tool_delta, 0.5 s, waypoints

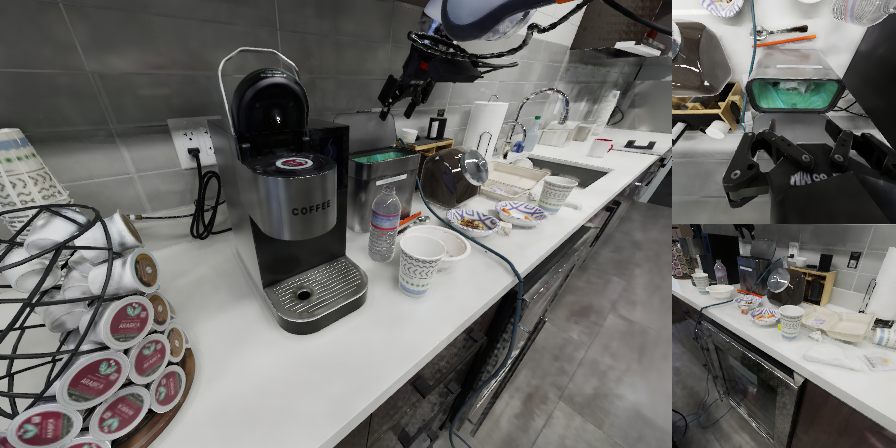R 156 76 708, -26 88 40, -84 0 -55, 88. Camera 389, 0 49 87, 100 -1 0

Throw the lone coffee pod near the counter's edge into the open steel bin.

R499501502500500499499
